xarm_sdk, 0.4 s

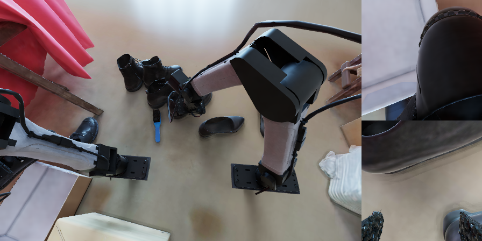R 269 16 118, 22 7 -97, 18 -98 -3, 71. L -69 607 206, -3 27 -96, 46 86 22, 3. Camera -78 -1 719, 44 8 -89, 9 -100 -4
right.set_servo_cartesian([269.0, 15.7, 118.3, -178.3, -13.4, 10.2])
right.set_gripper_position(644)
left.set_servo_cartesian([-69.3, 607.2, 206.2, 166.9, -8.5, 154.1])
left.set_gripper_position(30)

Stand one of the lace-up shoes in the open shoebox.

right.set_servo_cartesian([271.8, 72.4, 115.6, -179.9, -18.7, 9.5])
right.set_gripper_position(654)
left.set_servo_cartesian([-121.9, 566.2, 212.0, 174.5, -7.3, 156.5])
left.set_gripper_position(0)
